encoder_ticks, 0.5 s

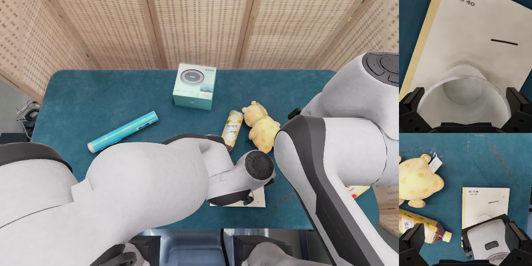R joints -1 -42 0 -154 -1 112 44, 326 -259 307, 0 -1 -100, -100 0 0, 85. L joints -23 17 -30 -141 20 155 -48, 261 -149 51, 0 0 -100, -93 -37 0, 85. Camera 152 -15 855, 37 0 -93, -1 -100 0
2038,1574,2043,298,2039,3324,2548,85,1784,2246,1701,444,2277,3806,1504,85

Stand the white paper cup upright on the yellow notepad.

2038,1574,2043,298,2039,3324,2548,85,1851,2104,1617,414,2108,3724,1638,85
